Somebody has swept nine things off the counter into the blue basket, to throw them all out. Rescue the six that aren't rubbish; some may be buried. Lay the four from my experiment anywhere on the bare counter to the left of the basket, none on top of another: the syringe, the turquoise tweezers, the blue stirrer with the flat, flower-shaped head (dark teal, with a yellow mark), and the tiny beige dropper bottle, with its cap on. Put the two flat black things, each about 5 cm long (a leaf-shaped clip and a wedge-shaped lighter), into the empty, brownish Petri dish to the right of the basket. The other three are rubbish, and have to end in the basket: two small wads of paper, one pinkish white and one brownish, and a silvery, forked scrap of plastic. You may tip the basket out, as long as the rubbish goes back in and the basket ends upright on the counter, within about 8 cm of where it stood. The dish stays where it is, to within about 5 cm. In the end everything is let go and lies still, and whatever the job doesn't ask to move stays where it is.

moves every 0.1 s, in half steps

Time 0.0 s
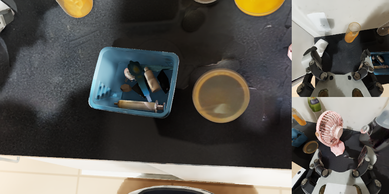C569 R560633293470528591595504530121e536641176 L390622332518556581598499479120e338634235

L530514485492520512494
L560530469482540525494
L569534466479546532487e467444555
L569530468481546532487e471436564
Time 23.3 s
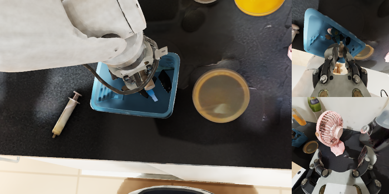C569 R560633293470528591595504530121e536641176 L458654305498600505592500538011e403544274

L488456500
L494484503
hold
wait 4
L476498504498528500500
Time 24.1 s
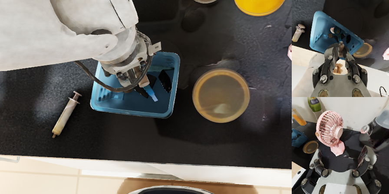C569 R560633293470528591595504530121e536641176 L456650305497600506594500534011e401540271

L455498510498556500500
L446500505496562499500
L447500501496562499500e468476489
L440500506496562501500e473472484
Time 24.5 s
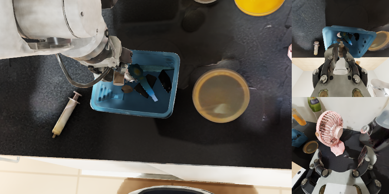C569 R560633293470528591595504530121e536641176 L445650307501600505599500489011e391538273

L429498514500564502500
L429510512498560500500
L429518510498558502500
L427532513498550502500
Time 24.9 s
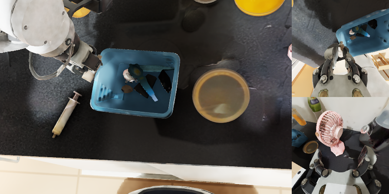C569 R560633293470528591595504530121e536641176 L431652310502600505584501446011e384536272

L427540513498542500500e452520517
L419554512498540500500e445532522
L417562511496540499500
L438562507496528501500
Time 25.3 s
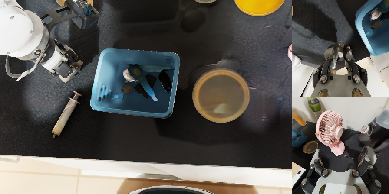C569 R560633293470528591595504530121e536641176 L416662313503600503565501424011e375541275

L462560505498514500500
L488546500498506500500
L495532497e492526514
L502514500e491516508
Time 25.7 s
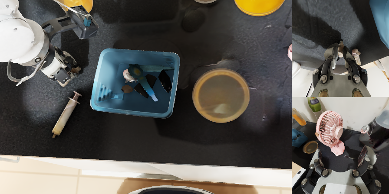C569 R560633293470528591595504530121e536641176 L412670314502600502561501421011e375546278

L504506499
L504500501
hold
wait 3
L502502500500502500514
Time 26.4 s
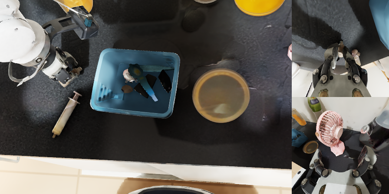C569 R560633293470528591595504530121e536641176 L413671314502600502561500421012e374546278

L500502500500502500514
L500500498500500498510
hold
hold
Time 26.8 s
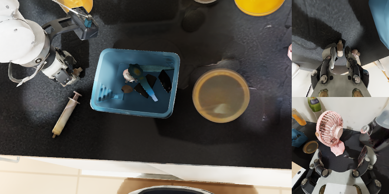C569 R560633293470528591595504530121e536641176 L413671314503600502561500421024e374546278

hold
hold
L504470499
L506440499
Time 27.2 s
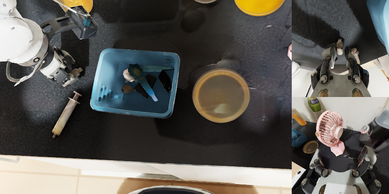C569 R560633293470528591595504530121e536641176 L413667313503600501561500421024e373545277

L533432494502474500500
L554442484504448499500
L567450476502444500500e501490494
L569450474502444500500e502498498
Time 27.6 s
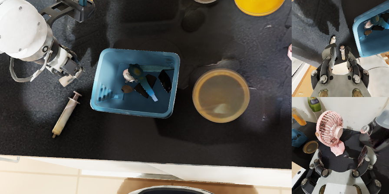C569 R560633293470528591595504530121e536641176 L422656310501600504585501448024e374540274

L574460473500442498500
L572468473502444498500
L575480475502444500507
L574490473502444500507
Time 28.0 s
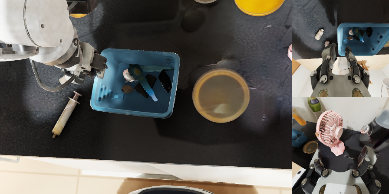C569 R560633293470528591595504530121e536641176 L437650305499600506599501490028e378541275

L574498473502444498510
L572500471500444498507
L572502471500444500509e585486487
L573500475502442502506e613460462
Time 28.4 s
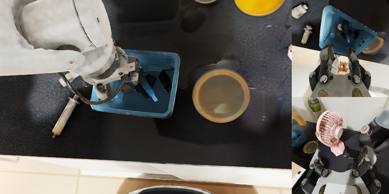C569 R560633293470528591595504530121e536641176 L451650298499600504595500531040e388544277

L542498495505464503500e580468468
L514498508505488503500e534486484
L499500506
hold
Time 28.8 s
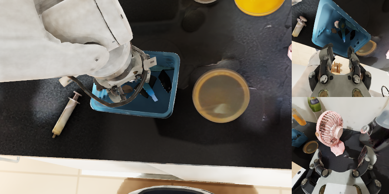C569 R560633293470528591595504530121e536641176 L455650299497600506591501541041e397541273

hold
hold
L513516506483494505500
L526532512464490512500
L522552512473492509500e610534479
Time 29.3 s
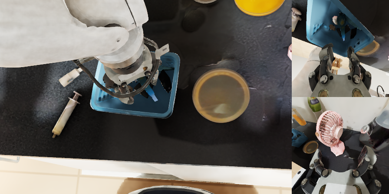C569 R560633293470528591595504530121e536641176 L458654298494599490590510543041e404545274

L507558515488496510500e577540489
L498556511497498505500
L495552495
L495540495
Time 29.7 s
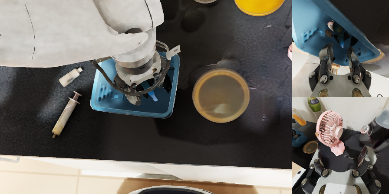C569 R560633293470528591595504530121e536641176 L458664299491599487589514543041e413551274

L495532495
L497528496
L497526496
L499520496
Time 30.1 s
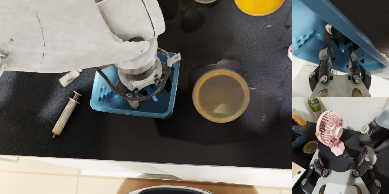C569 R560633293470528591595504530121e536641176 L457669299491599487589514543041e414554274

L499514496
L500508498
L500504500
hold
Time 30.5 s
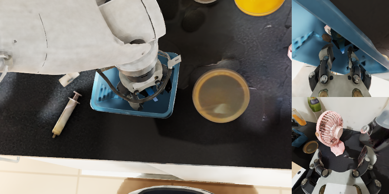C569 R560633293470528591595504530121e536641176 L457671298491599487589514543041e414555275

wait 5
L498500500500500500495
L498500500500500500495
L500500500500500500490
L500500500500500500490
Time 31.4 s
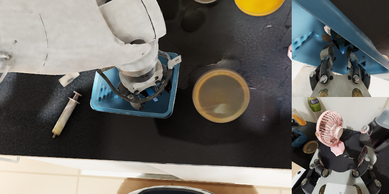C569 R560633293470528591595504530121e536641176 L457671298491599487589514543032e414555275

L500500500500500500490
L500500500500500500490
L500500500500500500490
L500500500500500500490
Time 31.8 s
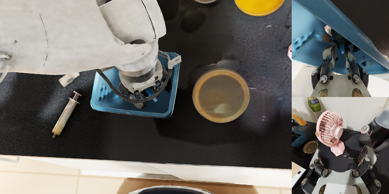C569 R560633293470528591595504530121e536641176 L457671298491599487589514543019e414555275

L500500500500500500490
L500500500500500500491
L500500500500500500492
L500500500500500500493
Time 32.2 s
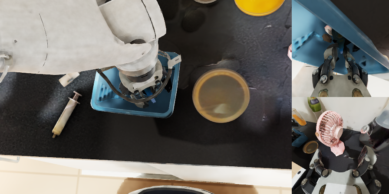C569 R560633293470528591595504530121e536641176 L457671298491599487589514543013e414555275

L500502500500500500494
L500502500500500500494
L500502498500500500495
L500502498500500500495
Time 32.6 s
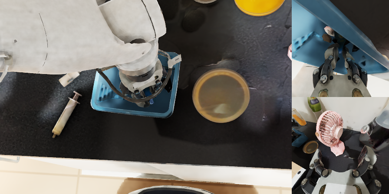C569 R560633293470528591595504530121e536641176 L457671299491599487589514544009e414555275

L500502498500500500495
L500502498500500500495
L500492498500500500505
L497482496
L497472496
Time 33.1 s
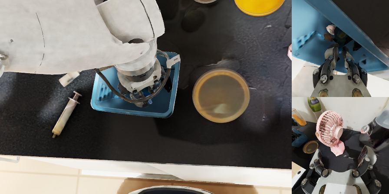C569 R560633293470528591595504530121e536641176 L457669298490599487589514543009e413553274

L499466496
L497450492
L495436493
L493428495
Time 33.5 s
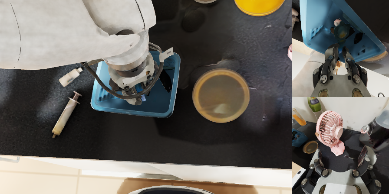C569 R560633293470528591595504530121e536641176 L455659297490599487589515544009e411546272

L493428493
L497456494
L500484498
hold
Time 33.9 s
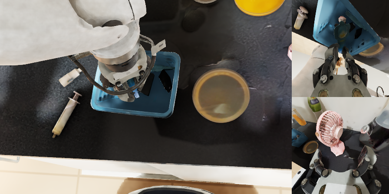C569 R560633293470528591595504530121e536641176 L454652297490599487589514544009e407541270

hold
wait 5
L450498503497510494500
L397496506496518489500
L374496502493518485500e391462503
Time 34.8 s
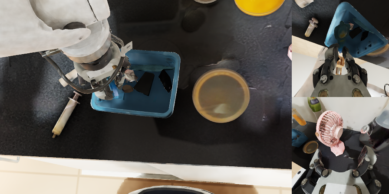C569 R560633293470528591595504530121e536641176 L442651298495599486593509534009e395538272

L376500497493520485500e405466490
L376512501497514492500
L387526502497508494500
L398540500495506495500
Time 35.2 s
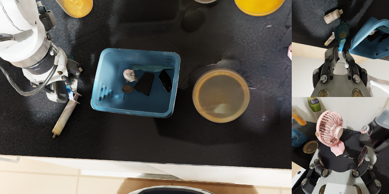C569 R560633293470528591595504530121e536641176 L419654299500599485597503523009e379535271

L401548501495504495500
L402552499495504497500
L402552499497504496500
L431554498e447538513
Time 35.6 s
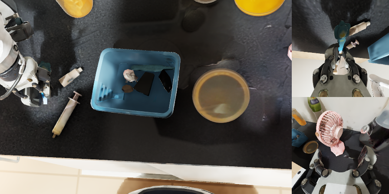C569 R560633293470528591595504530121e536641176 L400664300503599484598500519009e368539273

L457556495e463542519
L487542496
L496528499
L498516500
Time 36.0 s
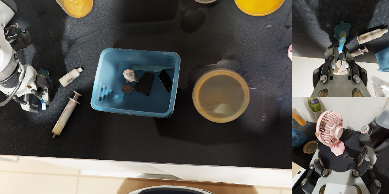C569 R560633293470528591595504530121e536641176 L397671299503598483598500520009e364544275

L498508500
hold
hold
hold
L500502502500502500514
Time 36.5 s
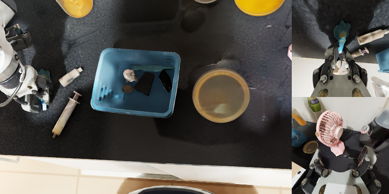C569 R560633293470528591595504530121e536641176 L397672299503598483598500520011e364545275

L500502502500502500514
L498500500500500500510
L500500498
hold
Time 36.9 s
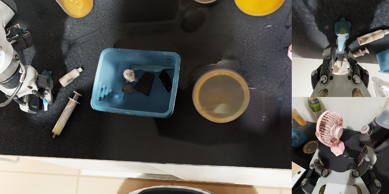C569 R560633293470528591595504530121e536641176 L397672299503598483598500519022e364544275

hold
hold
L504470501
L506440501
L541430503506520499500
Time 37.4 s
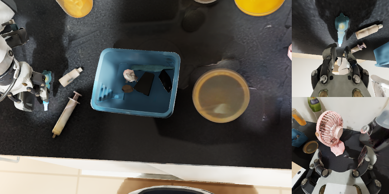C569 R560633293470528591595504530121e536641176 L398665299503599483599500517022e365541273

L576436503510538496500
L597438499511548496500e532472486
L600440501513548496500e529478489
L609452497513550496505
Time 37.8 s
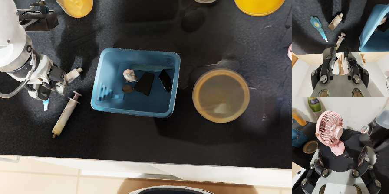C569 R560633293470528591595504530121e536641176 L416653299501600491599498485023e372535270

L609466497513552496505
L613482498515554495511
L616494500515554495508e557516514
L619500497513556496512e558526518
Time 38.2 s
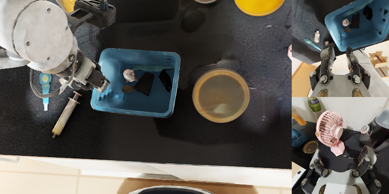C569 R560633293470528591595504530121e536641176 L439650300502600502586499448035e384535271

L621502493511554496508
L572500495508532497505
L524500496502510500500
hold
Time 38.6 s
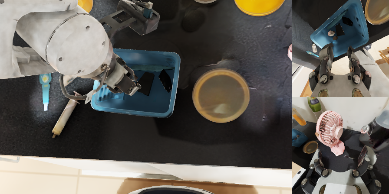C569 R560633293470528591595504530121e536641176 L451650299504600505574500433041e392537272

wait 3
L517518513510488496500
L535534526517476493500
L532552519511484494500
L520562513506494497500
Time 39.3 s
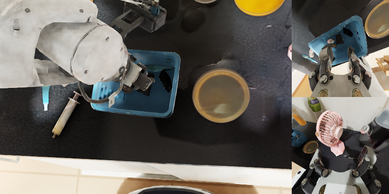C569 R560633293470528591595504530121e536641176 L456657304507599515581503442041e395542275

L508562509
L503558506e504550526
L501544506e498542523
L504532501
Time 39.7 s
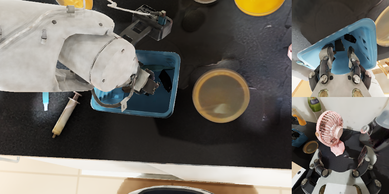C569 R560633293470528591595504530121e536641176 L457667305506599515582504442041e397551279

L505524505
L503526504
L501522504
L500514502
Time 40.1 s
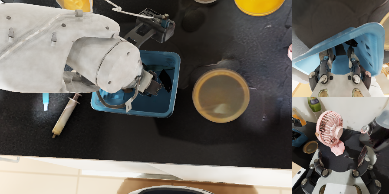C569 R560633293470528591595504530121e536641176 L457671306507599515582503443041e398554280

L500506502
hold
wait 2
L500502500500500500495
L500502500500500500495
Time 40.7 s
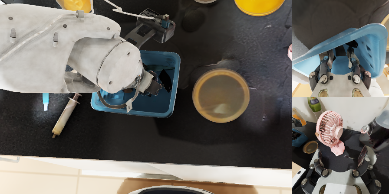C569 R560633293470528591595504530121e536641176 L457672306507599515582503443039e398554281

L500500500500500500490
L500500500500500500490
L500500500500500500490
L500500500500500500490
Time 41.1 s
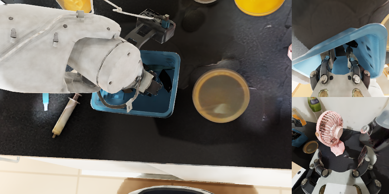C569 R560633293470528591595504530121e536641176 L457672306507599515582503443032e398554281

L500500500500500500495
L500500500500500500495
L500490500500500500495
L498480498500500500505
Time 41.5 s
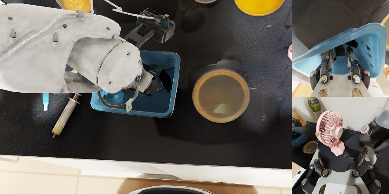C569 R560633293470528591595504530121e536641176 L457671306507599515582504442032e398554280

L499466496
L501458494
L501442492
L500430490
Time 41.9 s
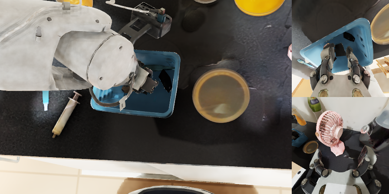C569 R560633293470528591595504530121e536641176 L457662304506599515582503442032e395548278

L503424491e467464485
L503424491e465468488
L505454493
L504482497
